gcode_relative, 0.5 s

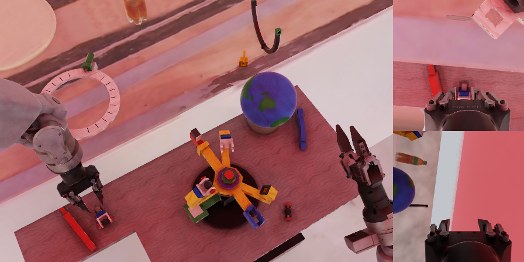R 529 -195 144, 66 56 50, -48 -20 85, 58. L 341 318 -66, -21 -20 -96, 72 -70 -1, 32. Camera 99 29 882, 45 8 -89, 18 -98 0

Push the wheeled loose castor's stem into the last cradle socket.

T1 G91 G1 X0.0 Y0.0 Z0.0 A0.0 B0.0 C0.0 S56.8
T2 G91 G1 X-1.6 Y-2.7 Z-12.4 A-0.8 B0.5 C-0.2 S30.6
